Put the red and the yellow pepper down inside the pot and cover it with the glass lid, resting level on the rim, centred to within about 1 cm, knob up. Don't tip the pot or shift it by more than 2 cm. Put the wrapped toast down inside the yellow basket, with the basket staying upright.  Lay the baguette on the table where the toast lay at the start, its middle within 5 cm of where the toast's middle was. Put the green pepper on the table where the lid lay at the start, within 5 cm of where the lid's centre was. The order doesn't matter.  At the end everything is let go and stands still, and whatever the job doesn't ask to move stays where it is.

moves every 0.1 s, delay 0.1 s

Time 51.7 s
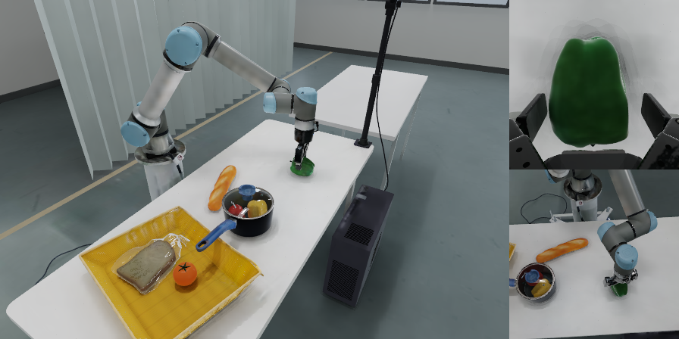C533 R547681539499600499535501594089

R501442500
R501443500
R502454500
R501466500
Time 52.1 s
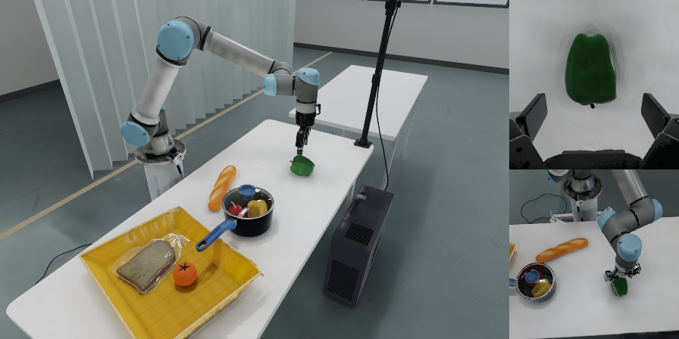C533 R547662539499600499535501594089

R501483500
R501490500
R501496500
R501497500
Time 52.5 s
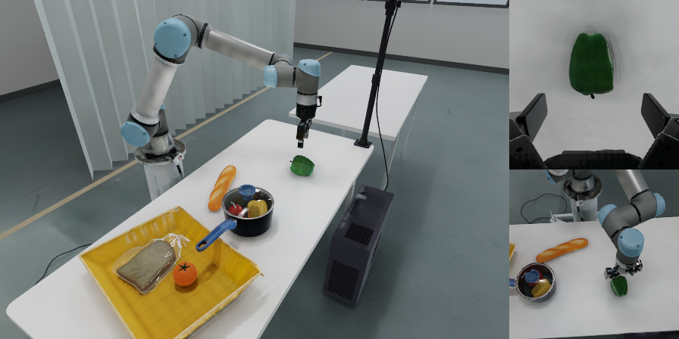C533 R547657539499600499535501594089

R501497500
R501497500
R500497500
hold
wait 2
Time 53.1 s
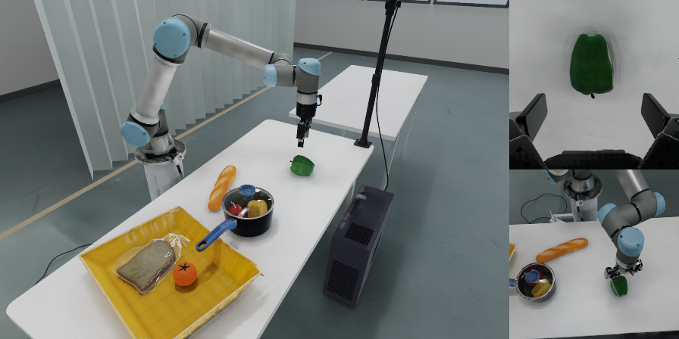C533 R548656539499600499535501594089

hold
hold
hold
hold
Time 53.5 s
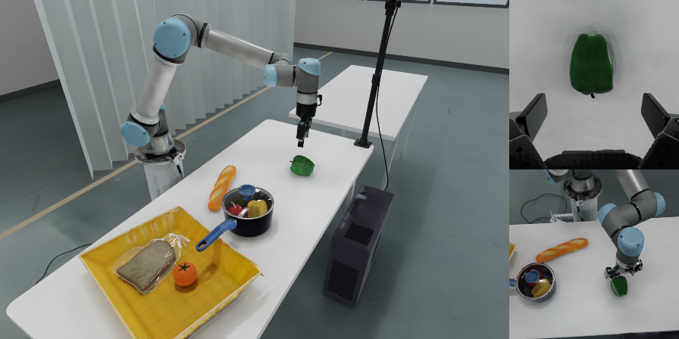C533 R548656539499600499535501594089

hold
hold
hold
hold
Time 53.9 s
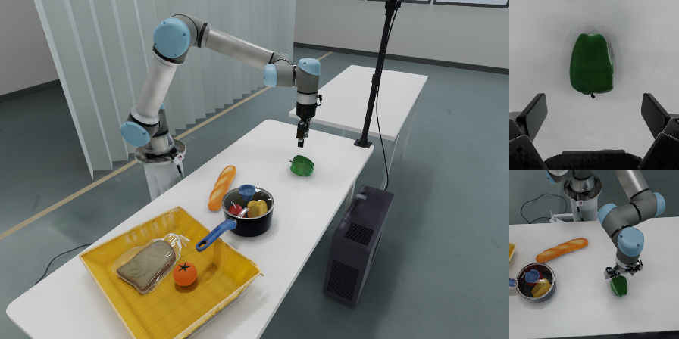C533 R548656539499600499535501594089

hold
hold
hold
hold
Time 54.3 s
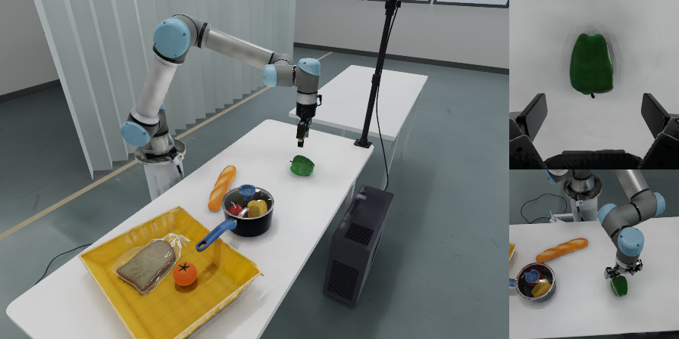C533 R547656539499600499535501594089

done
